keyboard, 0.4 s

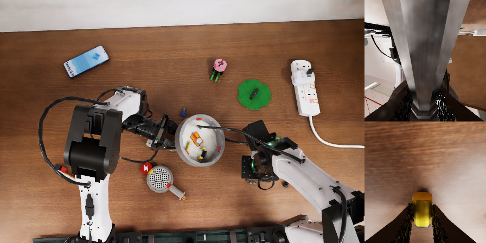R 207 888 163, 0 100 -1, 100 0 -7, 21. L 1 803 237, 93 16 -34, 34 0 94, 30. Camera 906, -1 94 35, 100 1 0

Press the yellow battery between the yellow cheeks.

R> a15 r70 w9 i4 q6 j2 x13 L> x14
